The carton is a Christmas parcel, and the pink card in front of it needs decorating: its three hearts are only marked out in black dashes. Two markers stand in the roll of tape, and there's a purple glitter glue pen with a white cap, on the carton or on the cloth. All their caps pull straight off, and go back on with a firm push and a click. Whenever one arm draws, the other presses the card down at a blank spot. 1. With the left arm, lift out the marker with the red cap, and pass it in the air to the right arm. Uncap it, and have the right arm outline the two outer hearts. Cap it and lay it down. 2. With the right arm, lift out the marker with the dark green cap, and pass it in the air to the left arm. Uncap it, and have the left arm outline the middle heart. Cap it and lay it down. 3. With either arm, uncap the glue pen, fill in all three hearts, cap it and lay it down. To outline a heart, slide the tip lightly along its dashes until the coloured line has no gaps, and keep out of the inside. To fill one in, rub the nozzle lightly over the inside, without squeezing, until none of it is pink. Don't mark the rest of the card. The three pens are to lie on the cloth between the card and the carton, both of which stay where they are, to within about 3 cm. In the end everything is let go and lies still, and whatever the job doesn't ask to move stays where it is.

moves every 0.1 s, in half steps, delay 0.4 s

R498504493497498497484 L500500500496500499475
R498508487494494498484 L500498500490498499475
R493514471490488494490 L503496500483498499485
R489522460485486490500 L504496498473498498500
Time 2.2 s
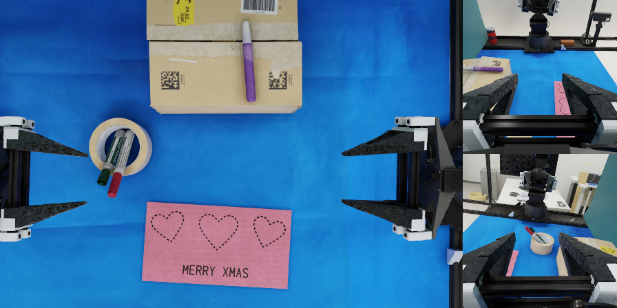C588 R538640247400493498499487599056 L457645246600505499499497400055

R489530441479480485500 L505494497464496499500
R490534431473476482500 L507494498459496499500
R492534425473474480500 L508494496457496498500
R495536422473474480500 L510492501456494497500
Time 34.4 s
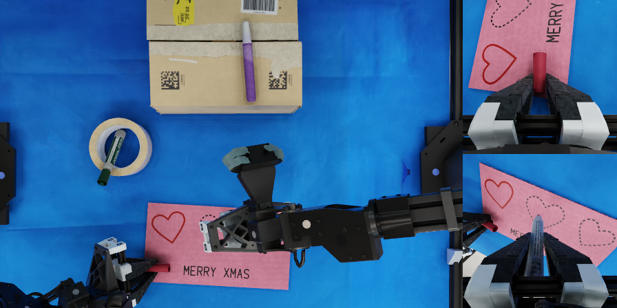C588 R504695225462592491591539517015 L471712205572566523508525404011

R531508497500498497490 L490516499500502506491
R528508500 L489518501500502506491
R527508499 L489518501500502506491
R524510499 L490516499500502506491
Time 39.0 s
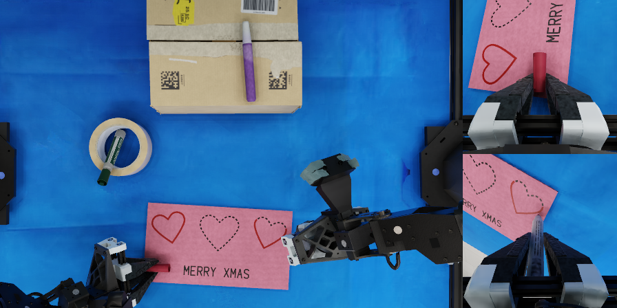C588 R535700220462591486587540527015 L471712205572566523508525404011

R495472512 L489518501500502506491
R470468498 L489518501500502506491
R442468491 L490516499500502506491
R445482490 L490516499500502506491
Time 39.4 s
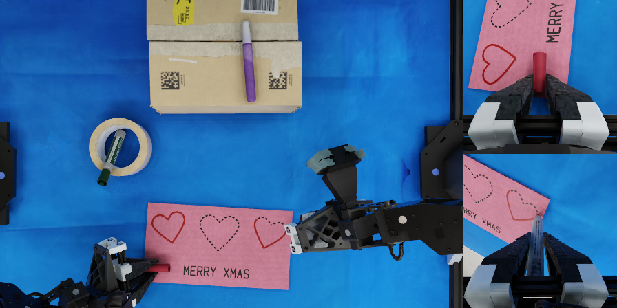C588 R536700224462592487589540523015 L471712205572566523508525404011

R452496491 L490516499500502506491
R455502491 L489518501500502506491
R457504492 L489518501500502506491
R463500495 L490516499500502506491
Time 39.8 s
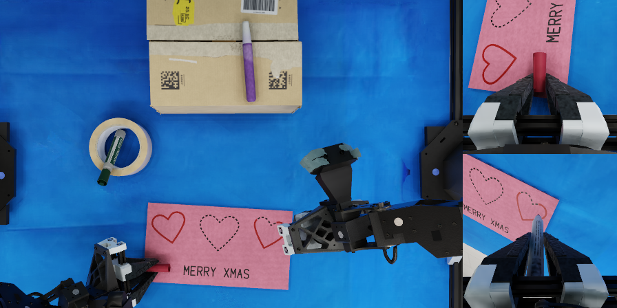C588 R532695224463592488589539523015 L471712205572566523508525403011

R470502495 L490516499500502506491
R471504497 L490516499500502506491
R473504498 L489518501500502506491
R474504497 L489518501500502506491
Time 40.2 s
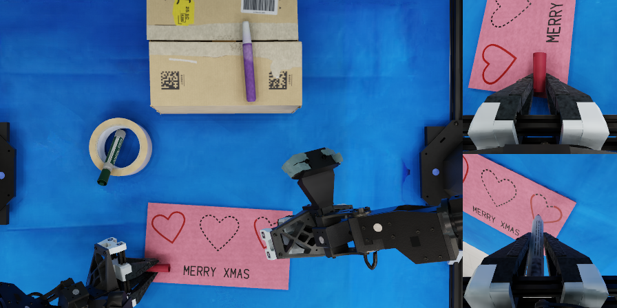C588 R526695223463592488589538523015 L471712205572566523508525404011

R473502498 L490516499500502506491
R476502498 L490516499500502506491
R480500499 L490516499500502506491
R484500500 L489518501500502506491
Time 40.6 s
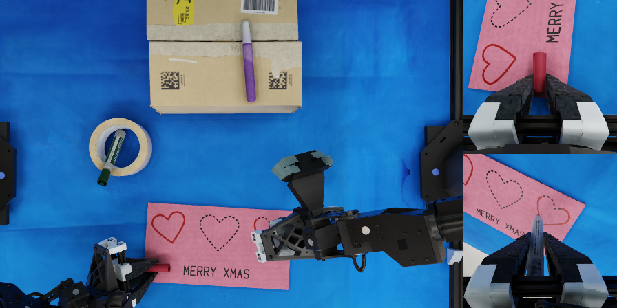C588 R523696222464592489590538523015 L471712205572566523508525403011

R486498501 L489518501500502506491
R489498501 L490516499500502506491
R489498501 L490516499500502506491
R489498501 L490516499500502506491
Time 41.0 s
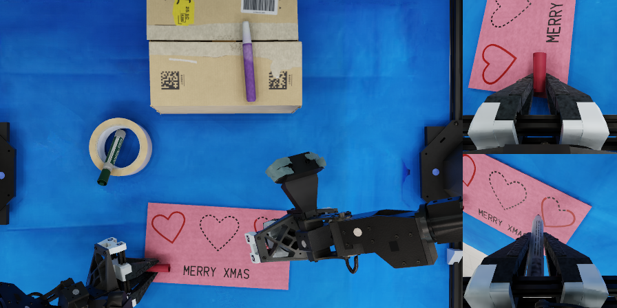C588 R521697221464592489590538523015 L471712205572566523508525403011

R490500502 L489518501500502506491
R495500503 L489518501500502506491
R496500502 L490516499500502506491
L490516499500502506491
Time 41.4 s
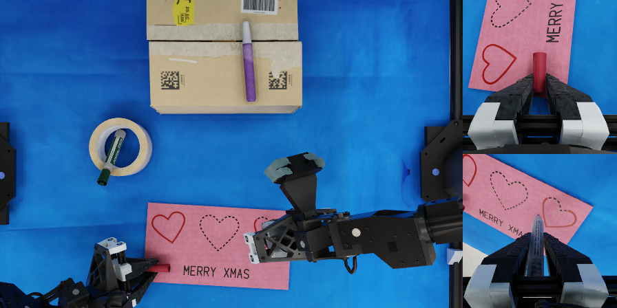C588 R520697221464592489590538523015 L471712205572566523508525403011

L490516499500502506491
L489518501500502506491
L489518501500502506491
R505512504 L490516499500502506491
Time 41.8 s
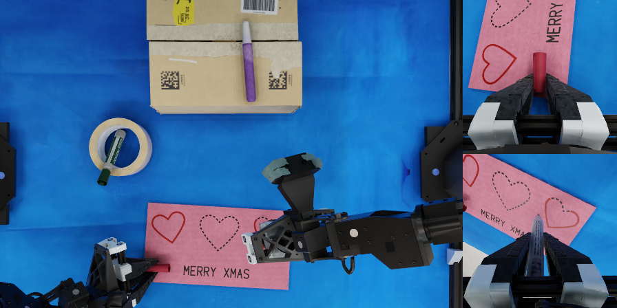C588 R519697221463592488589539523015 L471712205572566523508525403011

R506526508 L490516499500502506491
R509530511498502499490 L490516499500502506491
R518532513 L489518501500502506491
R519522521501504496490 L489518501500502506491
R518514528503506497490 L490516499500502506491
R513508534503508497490 L490516499500502506491
R511508540503510497490 L490516499500502506491
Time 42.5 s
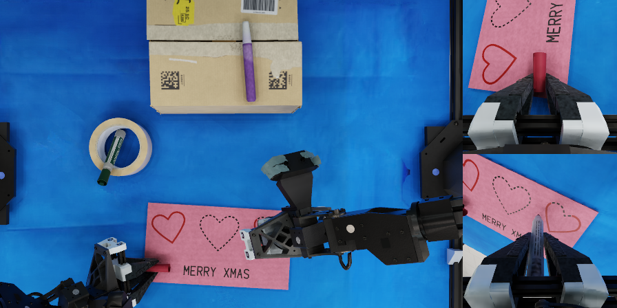C588 R518699222462592488589540521015 L471712205572566523508525403011

R519508540501508496490 L489518501500502506491
R530508530501506496490 L489518501500502506491
R540508518 L490516499500502506491
R547508506503498497490 L490516499500502506491
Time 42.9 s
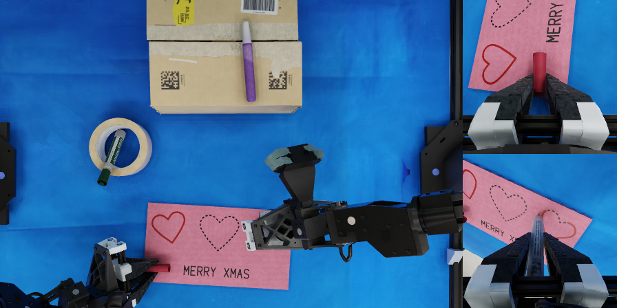C588 R519700226461592490590540517015 L471712205572566523508525403011

R548508493503494497490 L490516499500502506491
R547508485500490497490 L489518501500502506491
R542510475500490497490 L489518501500502506491
R537508471501488496490 L490516499500502506491
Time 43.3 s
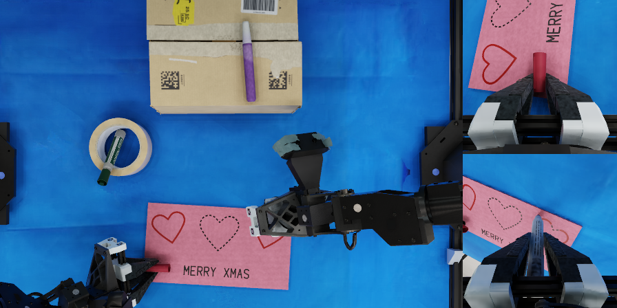C588 R521700230461592491591540514015 L471712205572566523508525403011

R529508478501490496490 L490516499500502506491
R523508485501494496490 L490516499500502506491
R523510498 L489518501500502506491
R524510502503498497490 L489518501500502506491
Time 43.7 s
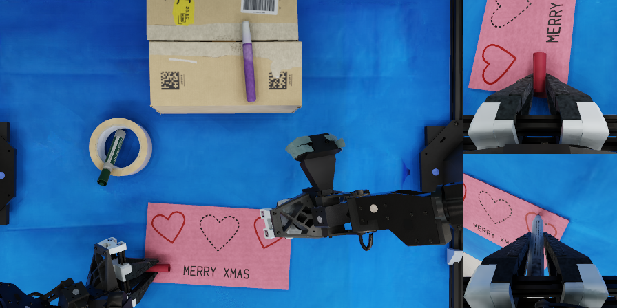C588 R526700228461592490590540517015 L471712205572566523508525403011

R533510504 L490516499500502506491
R539508504 L490516499500502506491
R544508498501496496490 L490516499500502506491
R545510490501494496490 L489518501500502506491
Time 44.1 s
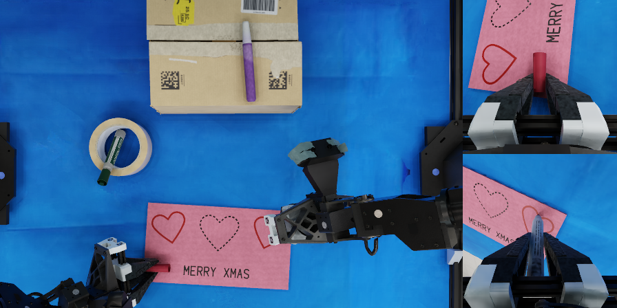C588 R528700227462592489590540519015 L471712205572566523508525403011

R538510480500490497490 L489518501500502506491
R530510473500488497490 L490516499500502506491
R518492479500490497490 L490516499500502506491
R509472486503494497490 L490516499500502506491
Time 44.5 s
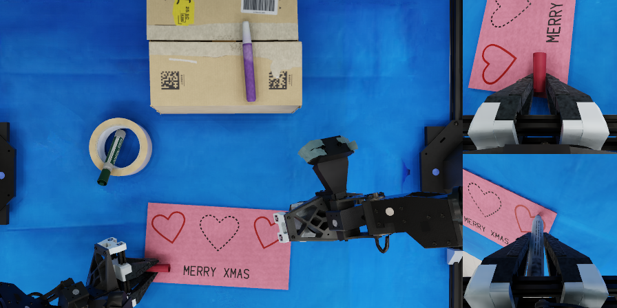C588 R532700228462592489590540519015 L471712205572566523508525403011

R504472485501494498490 L489518501500502506491
R500478482500492500490 L489518501500502506491
R501488477500492500490 L490516499500502506491
R501490477500492500490 L490516499500502506491
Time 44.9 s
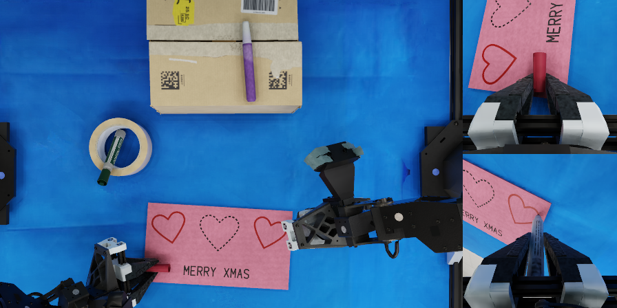C588 R535699225463592488589539522015 L471712205572566523508525403011

R501492477500492500490 L490516499500502506491
R501492477500492500490 L489518501500502506491
R501496483500494500490 L489518501500502506491
R503500487 L490516499500502506491
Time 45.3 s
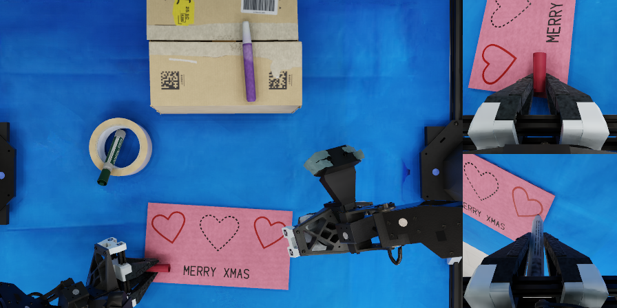C588 R535696223464592487589539524015 L471712205572566523508525403011

R502502491 L490516499500502506491
R504502493 L490516499500502506491
R504502493 L489518501500502506491
R504502493 L489518501500502506491
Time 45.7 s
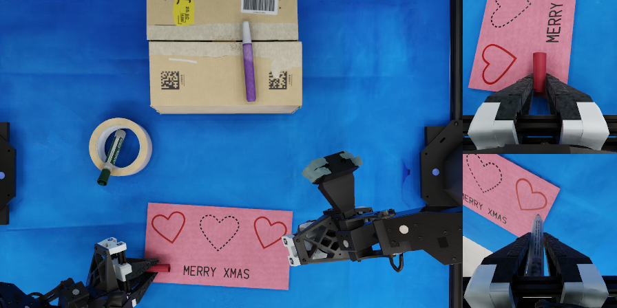C588 R534695220464592486588539526015 L471712205572566523508525403011

R502502494 L490516499500502506491
L490516499500502506491
L490516499500502506491
L489518501500502506491
L489518501500502506491
L490516499500502506491
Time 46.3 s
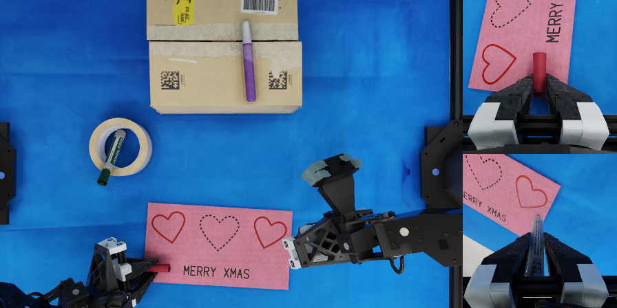C588 R535695220464592485588539527015 L471712205572566523508525403011

L490516499500502506491
L490516499500502506491
R500492500 L490514499
R498484499 L492510501
R492476494495500509490 L493498499500502503491
R488472487490500515490 L494488500
R480470483484502526490 L506472505498500499491
R477478483481502531490 L519456508496500492491
R477484493481506539490 L539446519493500486491
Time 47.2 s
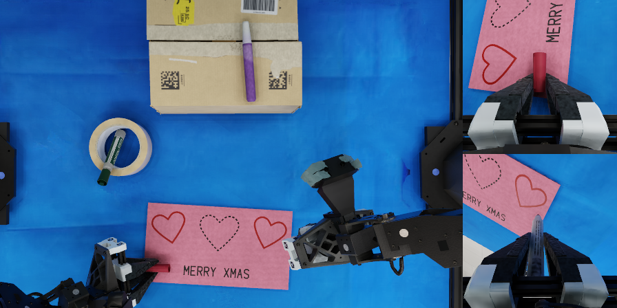C588 R535694219464592485588539527015 L471712205572566523508525404011

R476486503482512540490 L555444534493500481491
R487492510488510527490 L542460530494498485491
R489492519493512523490 L543470533494500485491
R487490528495516527490 L551470535491504482491
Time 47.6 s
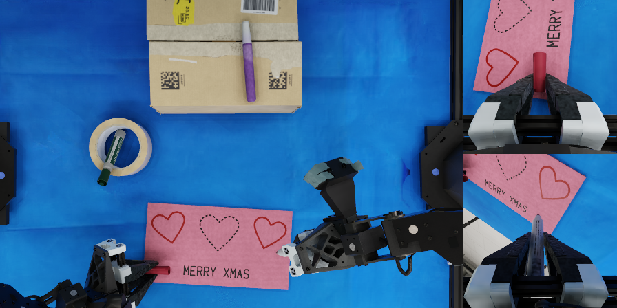C588 R530689216450584477581554522015 L472708205573565522507524403011

R490492528495514525490 L547472537493502484491
R491488539498518527490 L548472546493504484491
R492484550500522531490 L552470547490506481491
R495488543501520524490 L539476538493504486491
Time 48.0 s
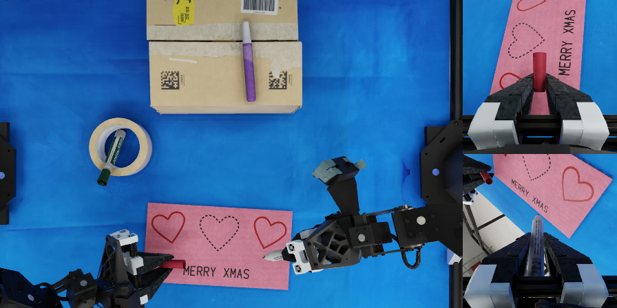C588 R526687216435571474570570514015 L480701210579559519509519402011

R500488552502524523490 L534480544495504488491
R504486564505526525490 L535478542492508488491
R505486575510530529490 L536478557492510488491
R507488579511530527490 L532480564492508491491
